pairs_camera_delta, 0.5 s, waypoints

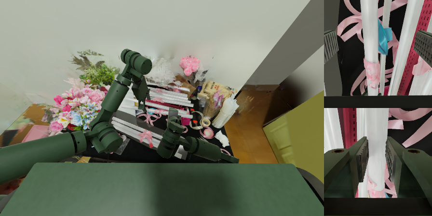R 56 39 700, 2 -8 100, -13 99 8, 20. L -98 -16 688, 10 53 84, 18 -84 51, 85. Base. Head 0 51. Camera 676, 0 -62 -78

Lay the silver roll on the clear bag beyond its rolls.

R: position x=-1 y=-25 z=-28 rotation rx=+0.4 ry=-0.8 rz=+0.6 grip=-20 | L: rotation rx=-0.1 ry=+0.0 rz=+0.0 | base forward=-1 left=+0 turn_left=+0.0 | head pan=+0.0 tilt=-0.1
